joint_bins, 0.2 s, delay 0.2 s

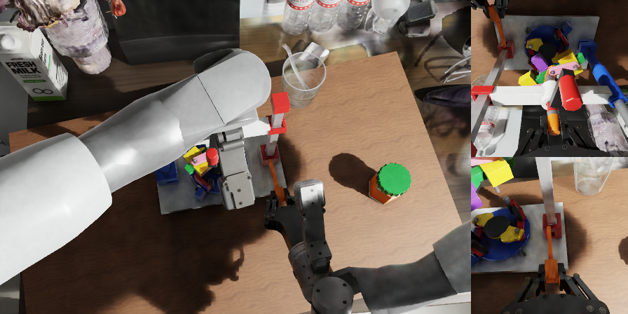R joints 59 40 -121 -119 78 -31 -79, 377 -114 126, 84 4 -54, -1 -100 -9, 16. L joints -120 5 123 -82 -12 -18 -62, 476 -19 304, 27 2 -96, -3 100 2, 16. Camera 169 19 1042, 31 -7 -95, -23 -97 0

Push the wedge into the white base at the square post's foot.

114 125 143 136 122 134 137 2 128 128 128 128 128 128 128 16
